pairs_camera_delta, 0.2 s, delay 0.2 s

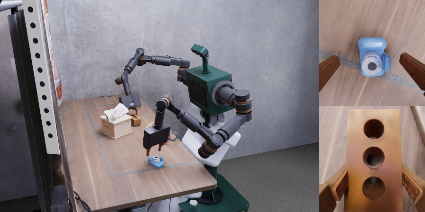R -180 74 2040, 23 97 -8, -88 17 -45, 50. L -29 234 1520, -14 86 49, 75 -22 62, 71. Camera 817, 0 -94 -34

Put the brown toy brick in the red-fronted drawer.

R: position x=+50 y=-71 z=-33 rotation rx=+3.2 ry=+13.6 rz=+5.3 grip=-42 | L: position x=+0 y=+0 z=+0 grip=+1
